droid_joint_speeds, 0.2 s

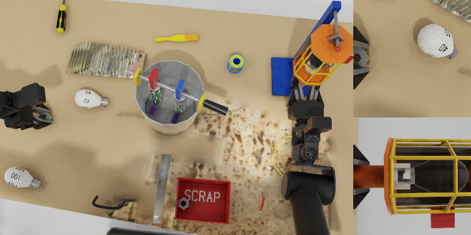R joints -19 -16 19 -41 -27 -45 5, 586 -303 112, 99 6 14, 6 -100 -1, 30. L joints -49 69 -78 -76 26 5 -49, 418 403 26, 13 -40 -91, -95 -30 0, 28. Camera 159 1 1087, 27 3 -96, 10 -99 0

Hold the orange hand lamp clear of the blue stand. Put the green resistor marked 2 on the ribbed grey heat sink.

[0.10, -0.08, 0.01, -0.26, 0.00, 0.13, -0.08, 1.00, -0.19, 0.32, 0.06, -0.55, 0.07, 0.34, -0.13, 1.00]
